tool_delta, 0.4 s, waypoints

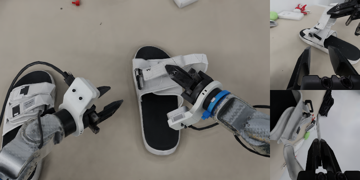R 74 547 323, -65 23 72, -45 -88 -12, 2. L -45 570 271, 72 34 61, 65 -1 -76, 34. Camera 661, 0 89 45, 100 0 0

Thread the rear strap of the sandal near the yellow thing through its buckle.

R502483494493498494498 L500500500500500500501
